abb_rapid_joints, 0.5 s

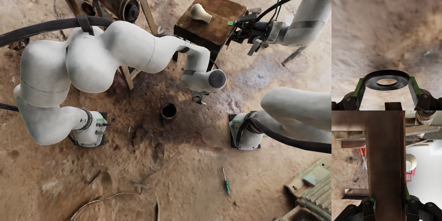R joints -43 -7 35 -153 94 100 129, 447 -292 269, 28 94 -18, 9 16 98, 46. L joints -55 49 -23 -89 48 138 98, 233 -225 26, 28 -11 -95, 36 93 0, 79. Camera -81 2 809, 20 1 -98, 2 -100 -1
T_ROB_R: MoveAbsJ [-42.5,-7.2,34.7,-152.6,93.6,100.2,128.7], vmax, fine, tool0;
T_ROB_R: g_MoveTo 45.7;
T_ROB_L: MoveAbsJ [-55.4,49.3,-23.1,-89.0,47.8,138.0,98.0], vmax, fine, tool0;
T_ROB_L: g_MoveTo 78.7;

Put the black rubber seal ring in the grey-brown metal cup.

T_ROB_R: MoveAbsJ [-43.7,-1.6,32.5,-152.5,92.7,97.2,122.1], vmax, fine, tool0;
T_ROB_R: g_MoveTo 3.3;
T_ROB_L: MoveAbsJ [-37.8,29.6,-39.9,-111.9,24.8,131.3,111.8], vmax, fine, tool0;
T_ROB_L: g_MoveTo 68.1;
